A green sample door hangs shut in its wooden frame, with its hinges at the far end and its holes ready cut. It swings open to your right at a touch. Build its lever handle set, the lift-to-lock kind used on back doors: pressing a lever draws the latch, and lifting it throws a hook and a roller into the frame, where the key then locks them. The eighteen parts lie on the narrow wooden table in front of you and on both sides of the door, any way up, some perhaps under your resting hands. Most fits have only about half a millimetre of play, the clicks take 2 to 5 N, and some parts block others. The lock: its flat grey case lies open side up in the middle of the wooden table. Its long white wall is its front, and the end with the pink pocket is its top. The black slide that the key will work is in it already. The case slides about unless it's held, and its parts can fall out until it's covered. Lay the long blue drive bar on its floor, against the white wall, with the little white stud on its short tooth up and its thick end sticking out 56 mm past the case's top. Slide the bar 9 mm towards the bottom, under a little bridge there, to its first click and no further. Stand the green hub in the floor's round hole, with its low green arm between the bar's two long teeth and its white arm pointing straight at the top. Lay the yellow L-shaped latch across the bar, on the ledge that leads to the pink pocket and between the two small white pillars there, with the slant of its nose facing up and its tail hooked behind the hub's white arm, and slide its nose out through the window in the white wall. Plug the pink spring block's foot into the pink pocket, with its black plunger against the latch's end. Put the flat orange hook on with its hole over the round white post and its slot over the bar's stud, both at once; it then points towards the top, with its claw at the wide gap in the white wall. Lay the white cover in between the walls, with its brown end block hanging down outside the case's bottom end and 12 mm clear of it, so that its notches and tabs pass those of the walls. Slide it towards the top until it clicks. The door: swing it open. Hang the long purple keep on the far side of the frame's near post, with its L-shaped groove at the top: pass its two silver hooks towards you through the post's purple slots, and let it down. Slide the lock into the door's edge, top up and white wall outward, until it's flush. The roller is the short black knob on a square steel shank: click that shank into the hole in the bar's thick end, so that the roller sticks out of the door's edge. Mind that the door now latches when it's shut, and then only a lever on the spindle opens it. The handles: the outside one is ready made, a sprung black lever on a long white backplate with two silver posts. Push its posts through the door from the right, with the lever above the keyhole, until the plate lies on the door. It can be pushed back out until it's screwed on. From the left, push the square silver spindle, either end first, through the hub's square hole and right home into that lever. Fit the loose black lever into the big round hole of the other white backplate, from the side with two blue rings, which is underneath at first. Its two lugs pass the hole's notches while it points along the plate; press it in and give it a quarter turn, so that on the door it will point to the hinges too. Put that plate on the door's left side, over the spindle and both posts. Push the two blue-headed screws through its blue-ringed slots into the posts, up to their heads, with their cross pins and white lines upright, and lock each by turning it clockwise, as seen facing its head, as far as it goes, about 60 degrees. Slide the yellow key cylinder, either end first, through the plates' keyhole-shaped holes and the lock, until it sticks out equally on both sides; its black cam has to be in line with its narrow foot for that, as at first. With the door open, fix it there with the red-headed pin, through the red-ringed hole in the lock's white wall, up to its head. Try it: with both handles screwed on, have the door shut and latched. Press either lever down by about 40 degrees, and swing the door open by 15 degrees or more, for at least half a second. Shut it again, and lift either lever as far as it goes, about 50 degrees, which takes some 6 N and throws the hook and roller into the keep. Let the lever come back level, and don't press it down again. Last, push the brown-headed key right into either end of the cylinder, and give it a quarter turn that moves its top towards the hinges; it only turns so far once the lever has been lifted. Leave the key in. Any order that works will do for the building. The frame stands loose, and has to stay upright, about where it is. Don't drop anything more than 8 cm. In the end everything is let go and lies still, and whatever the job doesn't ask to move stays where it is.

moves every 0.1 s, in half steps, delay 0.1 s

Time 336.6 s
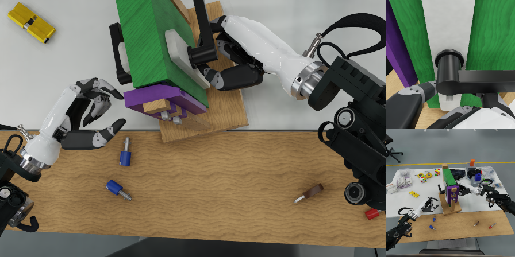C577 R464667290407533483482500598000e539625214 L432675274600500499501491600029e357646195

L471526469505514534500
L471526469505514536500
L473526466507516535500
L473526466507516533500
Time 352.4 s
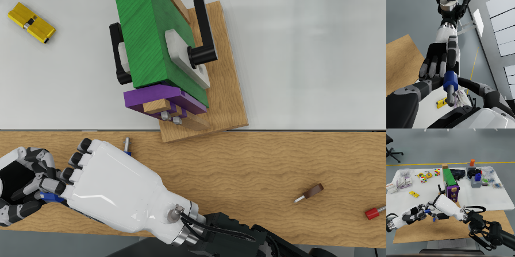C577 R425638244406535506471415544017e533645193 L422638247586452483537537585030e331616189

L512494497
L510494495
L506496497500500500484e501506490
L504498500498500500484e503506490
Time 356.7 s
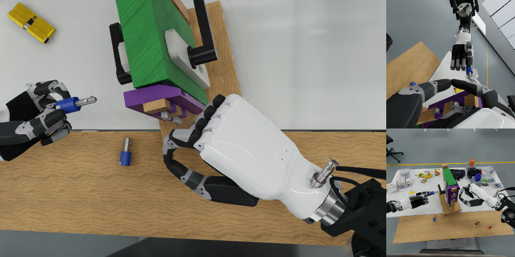C577 R466628256405531495475435572000e559626185 L428641277597478510508568573018e334616203

R543504536480502500500 L515494553489494511490
R540504541478502500500e501494510 L527494528496498504490
R545508550470502501500 L540496516
R532506537480502500500 L531498507
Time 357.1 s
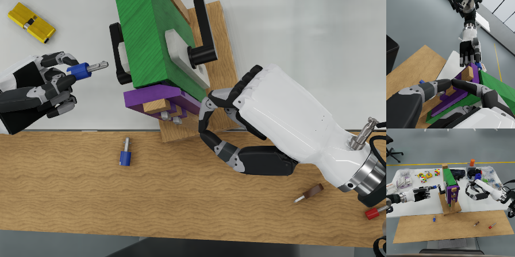C577 R475630264405528490477451584000e560623188 L433640285598483514502571570018e338618210

R528506542480502500500 L512498503
R533510555468502503500
R522506538480502502500
R510508539482502500500
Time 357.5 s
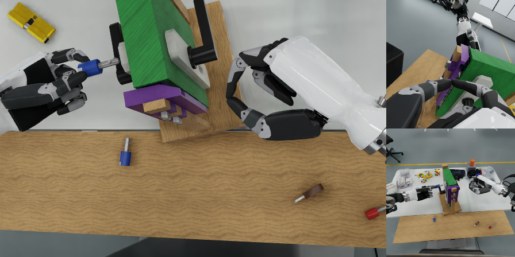C577 R481632273404525487478465591000e559622193 L435640285597483514502571570018e339619212

R511520553468502503500
R494524563468502503500
R475526560472500503500 Le496488504
R472518545480500502500 Le497488506
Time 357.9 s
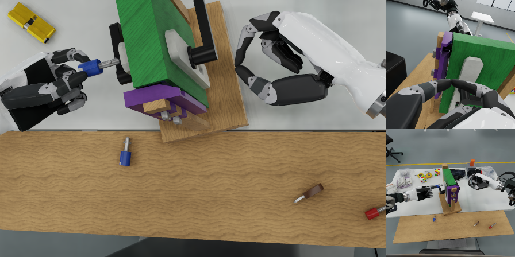C577 R481638284404520483480487597000e554622201 L435640285598483514503571570018e339619212

R463516537484500501500
R459518530484500501500
R458516526486500503500
R475508516492500503500
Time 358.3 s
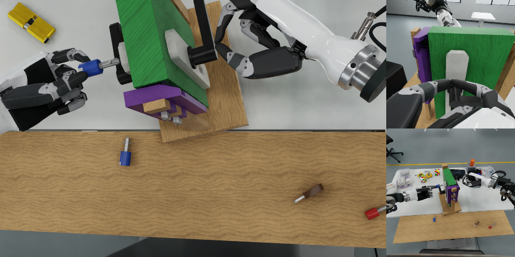C577 R474642291403517482481498598000e548623208 L435640285598483514502571570017e339618213

R476502504
R474500498498498500500
R474500496
R482500498
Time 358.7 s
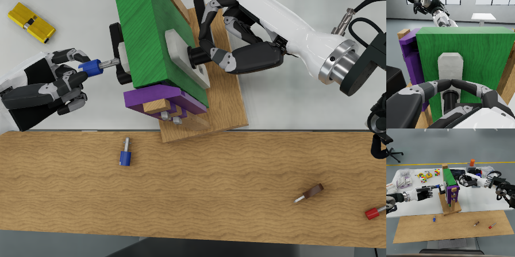C577 R469643291403516481481500598000e545624211 L435640285598483514502571570017e339618213

R486498497
R488500497
R488500497
R488502497
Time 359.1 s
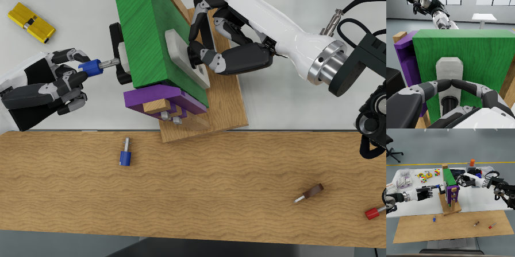C577 R467643291403516481480499598000e544625211 L435640285598483514502571570017e339618213

R488500495
R488502495
R492502497
R496502498
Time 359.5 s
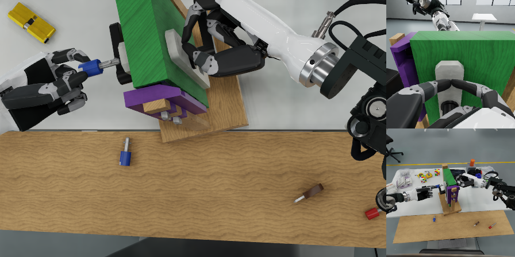C577 R465643290403516481480499598000e543625211 L435640285598483514502571570017e339618213

hold
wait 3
L502500500500498502490
L504500500
L506498499
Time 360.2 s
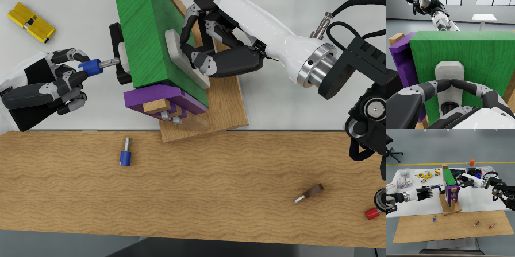C577 R465643290403516481480500598000e543625211 L435640285598484515501571570017e339618213

L506500501
L506500501
L506502501
L504502502
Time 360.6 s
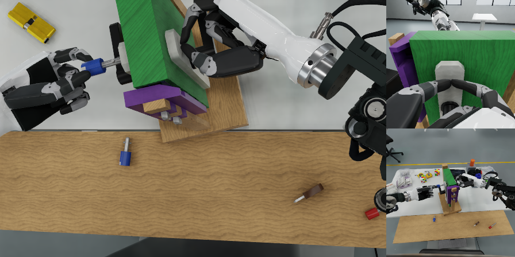C577 R465643290403516481480500598000e543625211 L436640286598483515502571571017e340618214

L504502502
L504502502
L506502501
L506502501
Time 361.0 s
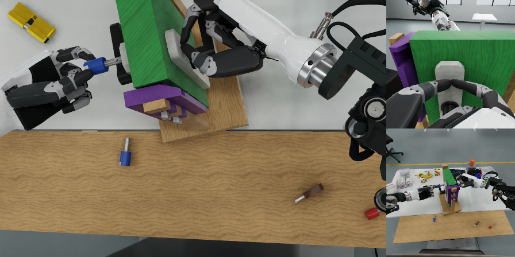C577 R465643290403516481480500598000e543625211 L437640286598483515502571570017e340619214

L504502502
L504502502
L504502502
L504502500
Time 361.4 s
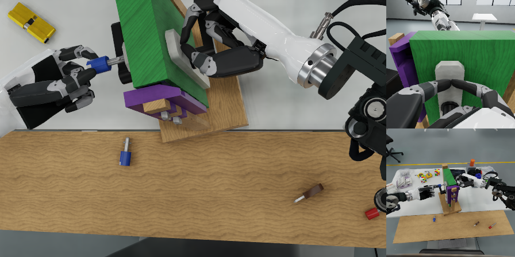C577 R465643290403516481480500598000e543625211 L438640286598483515502571570017e341619215

L504502502
L506502501e501494508
L508502501e503494510
L506500503
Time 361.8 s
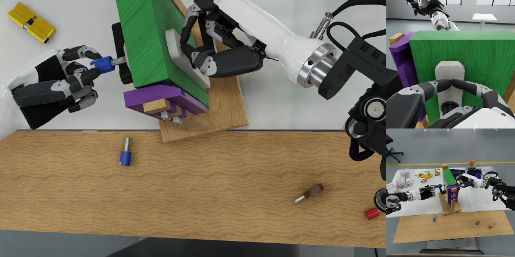C577 R465643290403516481480500598000e543625211 L439640286598484514501571570017e341619216

L508500503
L510500503
L512500503
L514500505
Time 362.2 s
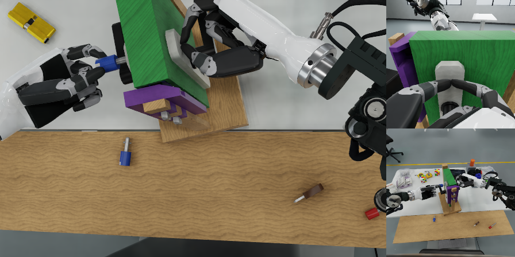C577 R465643290403516481480500598000e543625211 L441640287598484515501571570017e342619217

L508500503
L506500501
L506500501
L506500501
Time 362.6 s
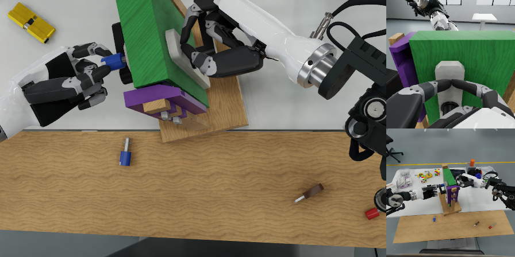C577 R465643290403516481480500598000e543625211 L443640287598484515501571570017e344620218

L506500501
L504500502
L504500502
L504500502
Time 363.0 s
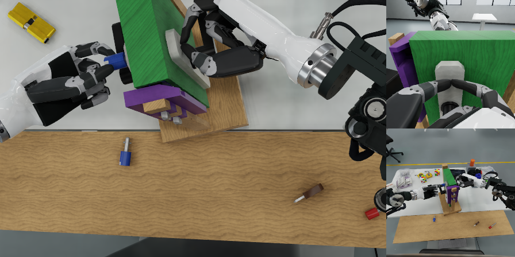C577 R465643290403516481480500598000e543625211 L444640287598484515501571570017e344620219

L504500502
L504500502
L504500502
L504500502
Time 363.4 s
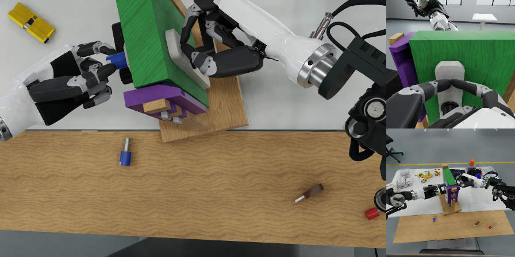C577 R465643290403516481480500598000e543625211 L444640287598484515501571570017e345621219

L504500502
L504500502
L500500500
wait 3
R498500500
R496500498
L500500500508500501490
L500500500518500504490
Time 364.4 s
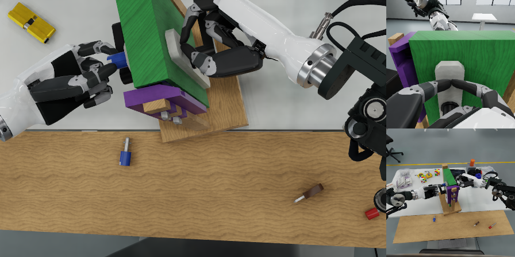C577 R465643290403516481481500598000e543625211 L444640287598484514501569572017e345621219

L500500500523500506490
L500500500520500504490
L500500500520498504490
L502500500522498504490
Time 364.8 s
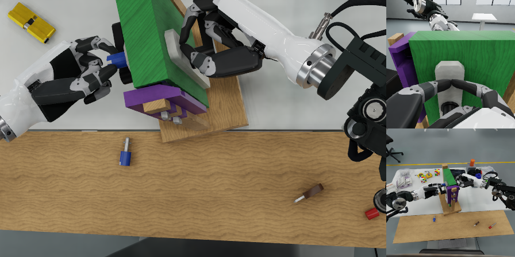C577 R464643290403516481480500598000e543625211 L444640287598486511499557582017e344621218

L502500500520500504490
L502500500520500504490
L502500500520500504490
L502500500520500504490
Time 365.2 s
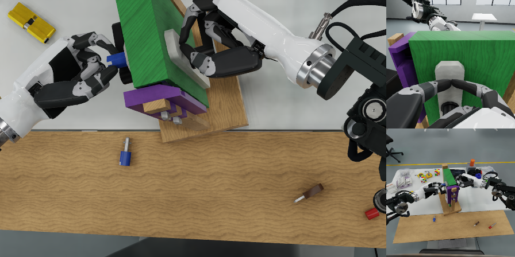C577 R464643290403516481481500598000e543625211 L444639287599487509497543590017e345623218

L502500500522500504490
L502502498520498504490
L502502498520498504490
L502500500520500504490
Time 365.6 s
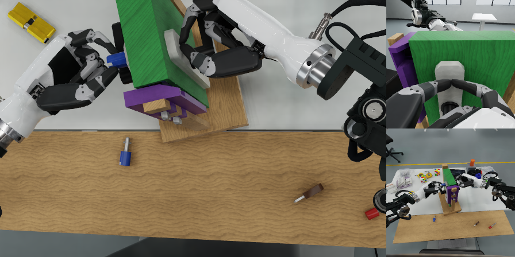C577 R464643290403516481481500598000e543625211 L444639287599489508495527596017e345624217

L502500500520500504490
L502500500520500504490
L502502500520500504490
L502502500522500504490
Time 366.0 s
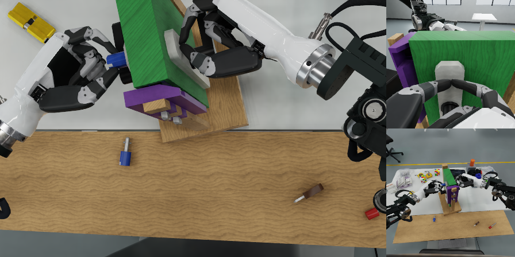C577 R464643290403516481481500598000e543625211 L444639287600492506495511599017e346625217

L502500498522500504490
L502500498520500504490
L502502500520500504490
L502500500520500504490
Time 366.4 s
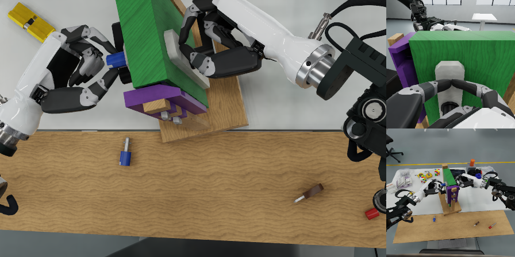C577 R464643290403516481480500598000e543625211 L444638286600494504495495600017e347626217

L502500500520498504490
L502502498520498504490
L502502498522500504490
L502500500522500504490
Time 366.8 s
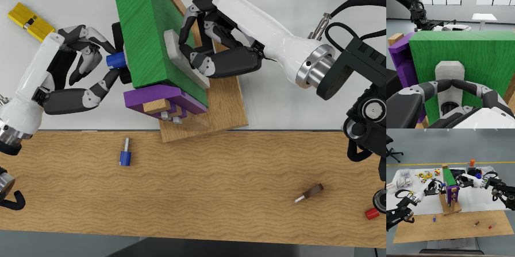C577 R464643290403516481480500598000e543625211 L444638286600497504495478598017e348628217

L502500500520500504490
L502500500521500506490e509518491
L502502500512500503490e507516491
L500500500500500500490
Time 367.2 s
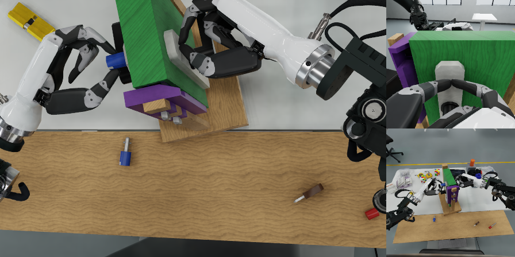C577 R464643290403516481480500598000e543625211 L445638286600500504496466594017e349630216

L500500500500500500490
hold
hold
hold
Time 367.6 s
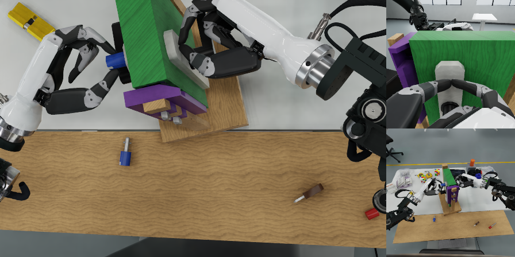C577 R464643290403516481480500598000e543625211 L444638286600500503497466594017e349630216

hold
L500500500500500500520
L500500500500500500520
L500500500500500500510
hold
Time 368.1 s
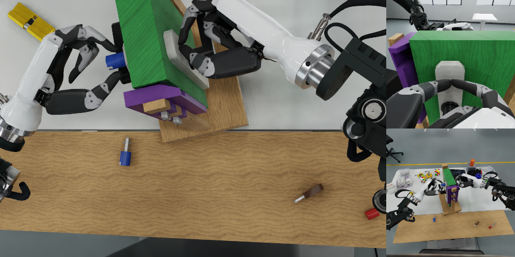C577 R464643290403516481480500598000e543625211 L445638286600500503497466594025e349630216

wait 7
R504500500 L498500500
R506500501 L494500499
R514498501 L488500497
R520498502 L484498495
